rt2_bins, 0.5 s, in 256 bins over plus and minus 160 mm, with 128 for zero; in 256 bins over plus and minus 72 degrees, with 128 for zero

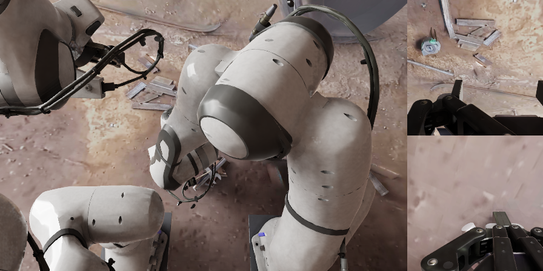R 199 72 11, -20 -7 -98, 92 32 -21, 3. L 343 269 443, 47 -1 -88, 3 100 0, 89. Camera -114 -2 969, 45 3 -89, 3 -100 -2

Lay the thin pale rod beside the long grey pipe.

0 128 128 156 128 128 128 255 128 128 128 128 128 128 0
